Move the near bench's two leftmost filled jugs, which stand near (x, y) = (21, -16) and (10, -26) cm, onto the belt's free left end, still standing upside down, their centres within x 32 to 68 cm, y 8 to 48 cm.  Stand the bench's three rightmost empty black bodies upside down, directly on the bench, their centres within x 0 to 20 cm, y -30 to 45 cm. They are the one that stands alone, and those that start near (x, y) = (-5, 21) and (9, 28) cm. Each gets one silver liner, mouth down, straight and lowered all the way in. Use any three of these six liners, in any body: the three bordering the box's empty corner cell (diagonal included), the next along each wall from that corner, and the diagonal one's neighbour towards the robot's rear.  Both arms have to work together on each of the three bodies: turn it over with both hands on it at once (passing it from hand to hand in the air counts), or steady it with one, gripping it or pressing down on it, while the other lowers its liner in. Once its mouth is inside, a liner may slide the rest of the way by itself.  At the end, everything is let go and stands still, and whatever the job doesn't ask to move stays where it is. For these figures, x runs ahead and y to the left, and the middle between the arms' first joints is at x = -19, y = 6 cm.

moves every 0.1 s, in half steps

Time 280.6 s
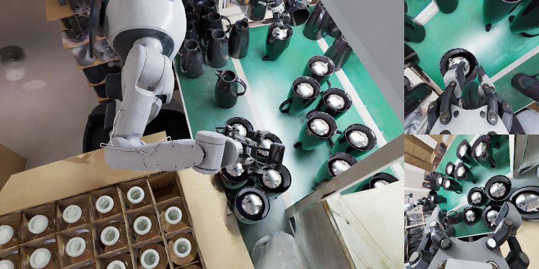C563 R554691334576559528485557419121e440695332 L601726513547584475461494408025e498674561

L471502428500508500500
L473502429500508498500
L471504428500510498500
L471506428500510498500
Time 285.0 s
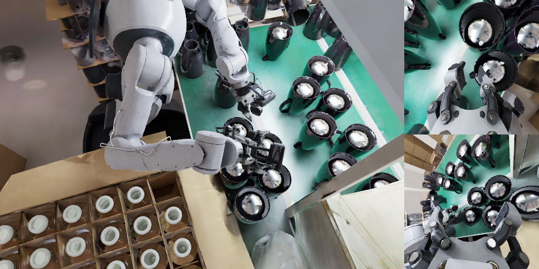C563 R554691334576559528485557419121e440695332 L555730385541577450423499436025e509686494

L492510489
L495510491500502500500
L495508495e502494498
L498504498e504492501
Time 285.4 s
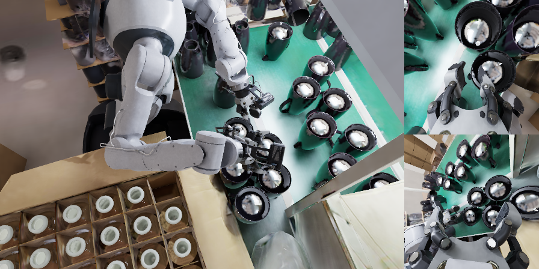C563 R554691334576559528485557419121e440695332 L554732384540576450423499437025e509686493

hold
hold
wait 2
L500506502
L498510500
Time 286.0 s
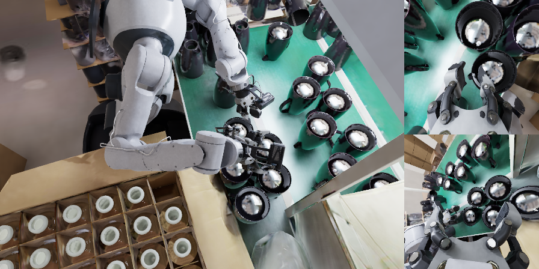C563 R554691334576559528485557419121e440695332 L554732384541576450423499437025e509685493

L498514500
L498514500
L498512500
L498512500
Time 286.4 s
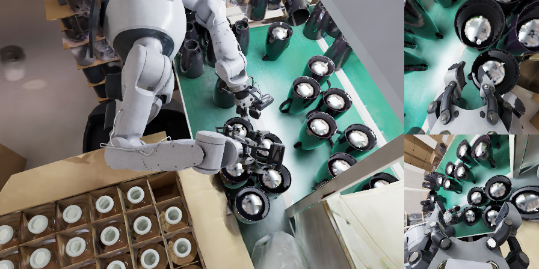C563 R554691334576559528485557419121e440695332 L554734384541576450423499436025e508686493

L500514500
L500514500
L498512500
L498512498
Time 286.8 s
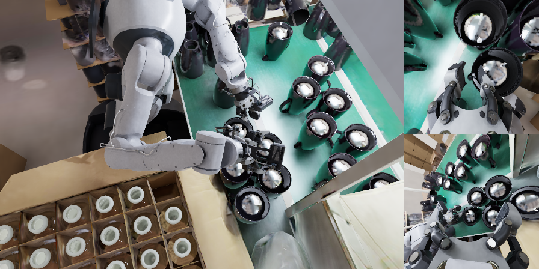C563 R554691334576559528485557419121e440695332 L554737384541577450423499436025e508687493

L498514498
L498514498
L496512499
L496510499
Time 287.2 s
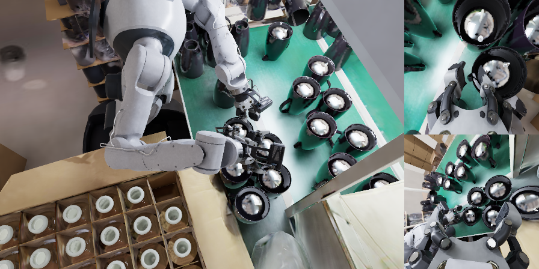C563 R554691334576559528485557419121e440695332 L554739384541577450423499436025e507688493

L496512499
L498512498
L498514498e502496500
L498512498e502496500
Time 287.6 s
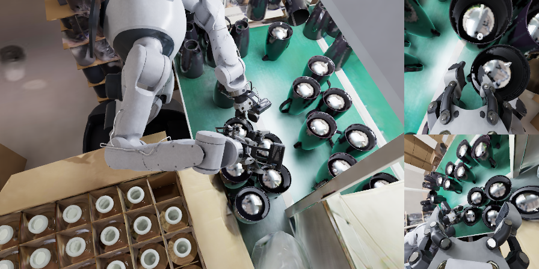C563 R554691334576559528485557419121e440695332 L554742384540577450423499436025e507689493

L500510500
L500510500
L498510498
L498506498
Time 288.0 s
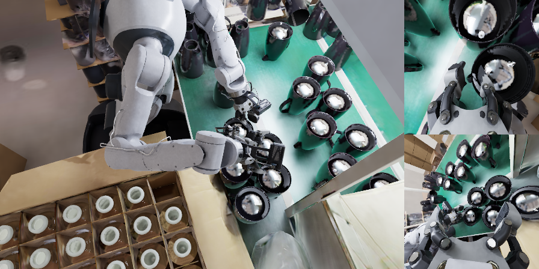C563 R554691334576559528485557419121e440695332 L554743385541577450423499436025e507689493

L497502496
L495500497
L495500497
L495500497
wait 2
L498500498500500500474
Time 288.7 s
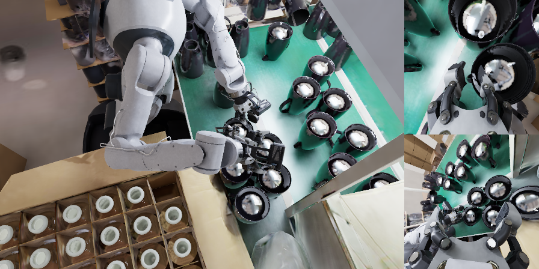C563 R554691334576559528485557419121e440695332 L554744384541577450423499436020e507689493

L498500498500500500474
L500498500500500500486
L500498500500500500495
L502500502500500500495
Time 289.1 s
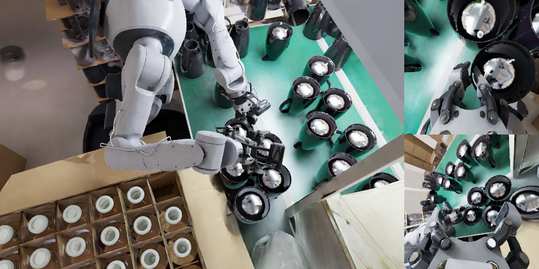C563 R554691334576559528485557419121e440695332 L554744384541577450423499436006e507689493

L502500502500500500495
L500450502
L500402502
L507368495
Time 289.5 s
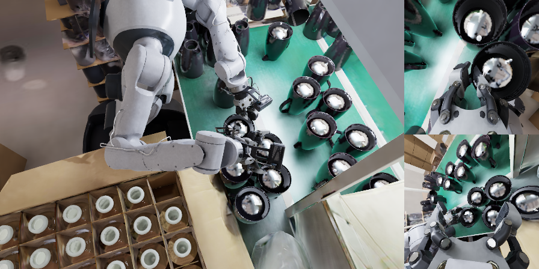C563 R554691334576559528485557419121e440695332 L553733385540578451423499436006e509684493

L505368493
L506370497
L506368499
L510370511
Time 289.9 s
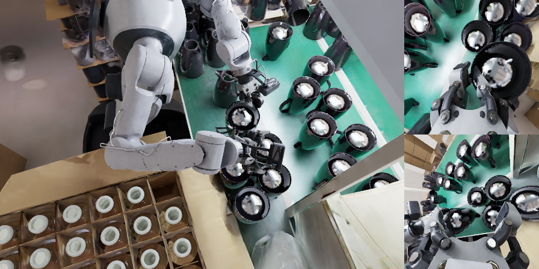C563 R554691334576559528485557419121e440695332 L553709385539578451423499437006e513673494

L515372522497498496495
L524400537497494496495
L527426545496494499495
L529458556498494500495
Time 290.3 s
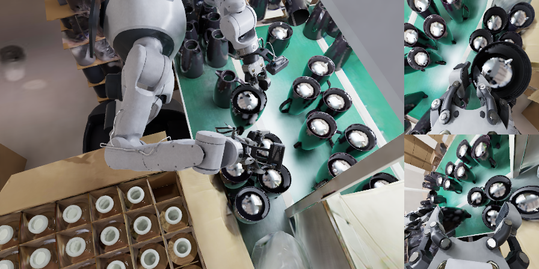C563 R554691334576559528485557419121e440695332 L557692393541577451425499434006e516665499

L532468562498494498495
L532486564498494498495e511484561
L532494566498494500495e507488564
L534506568500492498495
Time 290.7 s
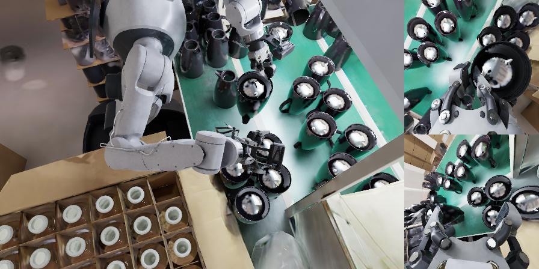C563 R554691334576559528485557419121e440695332 L563691406543577452427498431006e518663510

L532512566498492500495
L530520562498494500495
L532520564498494500495
L530520562498494500495
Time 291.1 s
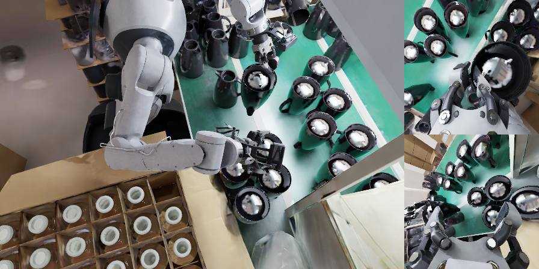C563 R554691334576559528485557419121e440695332 L568695419544577454430497429006e517666521

L532520562496494501495
L532520562496494501495
L530520564498492500495e488508552
L530520562498494498495e487506550
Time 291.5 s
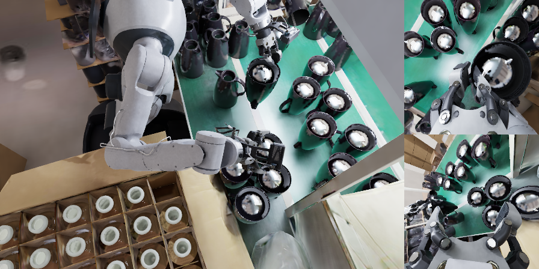C563 R554691334576559528485557419121e440695332 L574700431546577455433496426006e515670531

L530520562498494498495
L530522564498492500495
L530522562498494500495
L532518562498494500495
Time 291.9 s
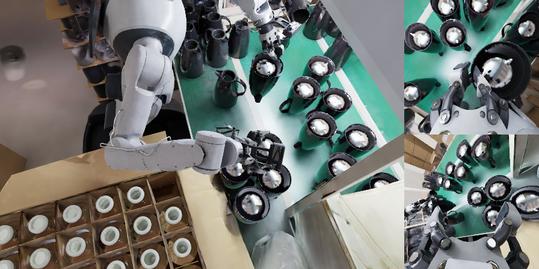C563 R554691334576559528485557419121e440695332 L579705444547577456436495423006e512672540

L532518564498492500495
L532518564498492500495
L532520566498494500495
L532520564498494500495e478522530
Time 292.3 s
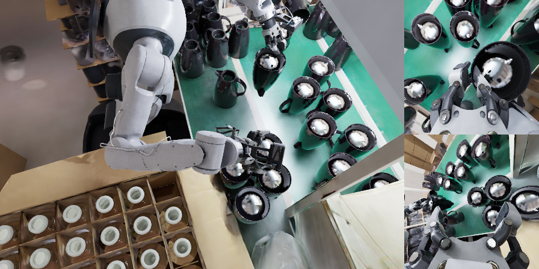C563 R554691334576559528485557419121e440695332 L585709456548577457439495421006e508674547

L532520566498492500495e480522527
L530522564496492501495
L532520566498492500495
L532520566498492500495
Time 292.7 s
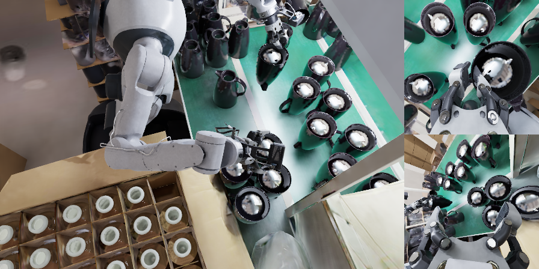C563 R554691334576559528485557419121e440695332 L590714469549577459442493419006e504678552

L532520564498492498495
L532522566498492500495
L532522564498492500495
L532528562498492500495
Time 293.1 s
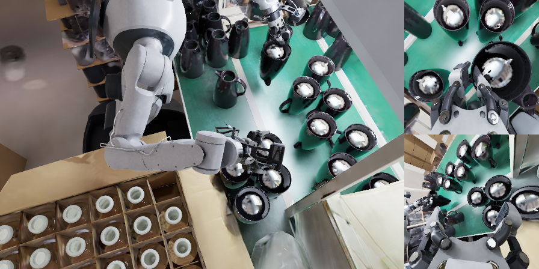C563 R554691334576559528485557419121e440695332 L596720481551577460446493416006e501679555

L529536558498494500495
L524546551
L521552543498494500495e488528500
L512536525e491524497
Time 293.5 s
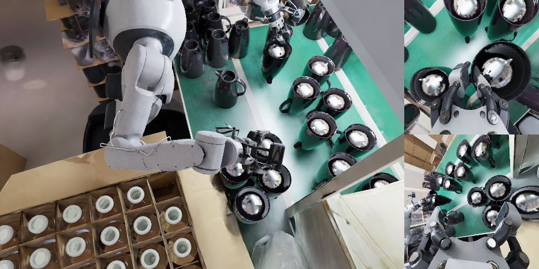C563 R554691334576559528485557419121e440695332 L600729491551577462449492415006e499682556

L508532511
L509530505
L506538511
L503526506
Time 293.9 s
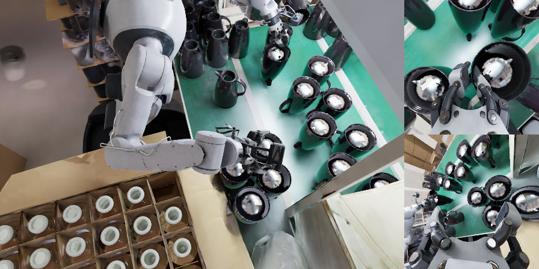C563 R554691334576559528485557419121e440695332 L601736493552577462449491414006e498685556

L504520501
L504518499
L502518500
L502514498
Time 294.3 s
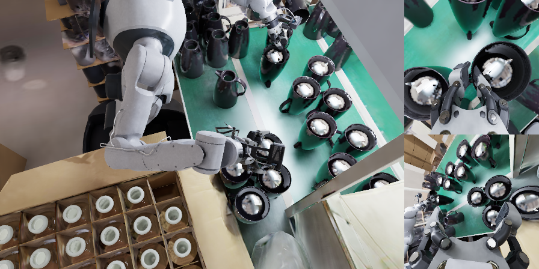C563 R554691334576559528485557419121e440695332 L601740493552577462449491414006e498686555

L504510497
L502510500
L502510500
L502510500
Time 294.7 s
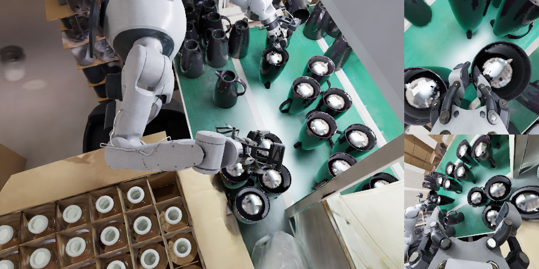C563 R554691334576559528485557419121e440695332 L601742493552577462449491414006e498687555

L504508499
L504502499
hold
L502496498
L502496498
L502496500
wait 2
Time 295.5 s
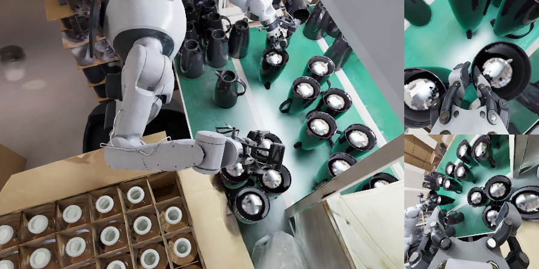C563 R554691334576559528485557419121e440695332 L601743493552576461449491414006e498688555

L502498500500500500521
L502498500500500500521
L500500500500500500517
L498504500
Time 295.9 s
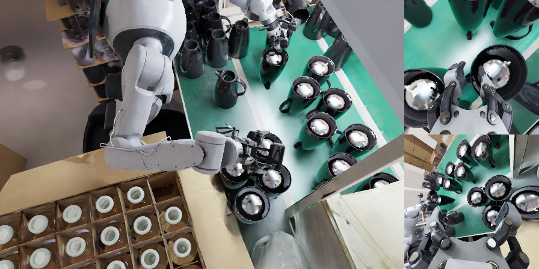C563 R554691334576559528485557419121e440695332 L601742492552576461449491414025e498687555

L498504500
L498504500
L498504500
L496458501
L494410499
L486402486505498503500
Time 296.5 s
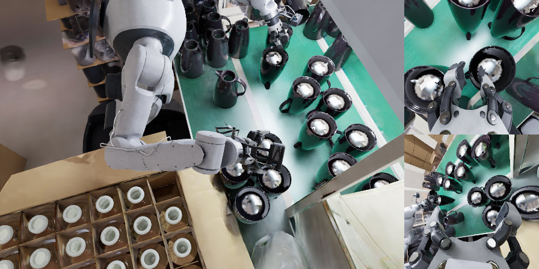C563 R554691334576559528485557419121e440695332 L600733492551578462450491414026e498684556

L468430474507498509500
L451468459508500513540
L447486455510500515540
L441498454511502517540
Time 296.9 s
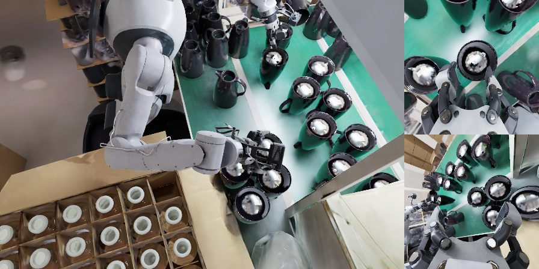C563 R554691334576559528485557419121e440695332 L590728486542585469452492413063e501681555

L443498456511502517540
L443500458511500517534
L443498456513500516520
L443498456513500516506
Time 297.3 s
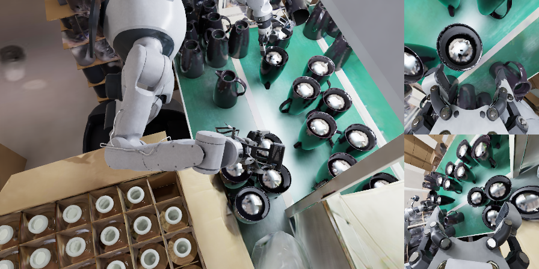C563 R554691334576559528485557419121e440695332 L578729478531592476454493411102e505679551

L445498456511500517500
L445500458511500517500
L445500458511500519500e528458470
L443498456513502518500e528450468
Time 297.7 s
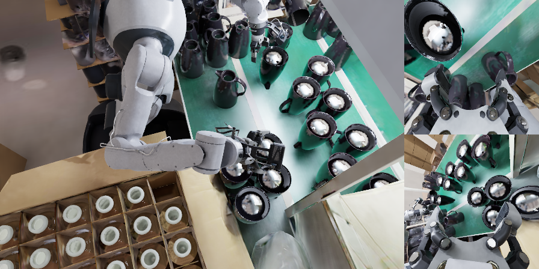C563 R554691334576559528485557419121e440695332 L565729469518597483456493411103e509674544

L450496463514500514500
L445500460513500516500
L443502460511500519500
L445500460511500517500e522454456
